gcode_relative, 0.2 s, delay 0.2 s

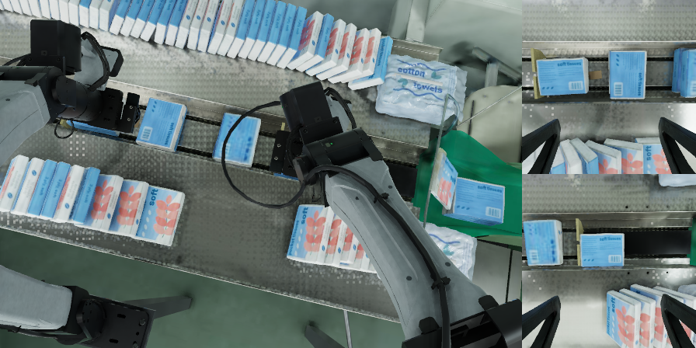R 347 -67 227, 33 0 -94, 1 -100 1, 97. L 364 320 202, 32 2 -95, 1 -100 -2, 97. Camera 119 -24 901, 26 6 -96, 23 -97 0

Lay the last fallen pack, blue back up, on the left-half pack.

T1 G91 G1 X0.1 Y-0.3 Z0.0 A0.0 B0.0 C0.0 S98.0
T2 G91 G1 X0.2 Y-0.1 Z0.4 A0.0 B-0.2 C0.0 S98.2
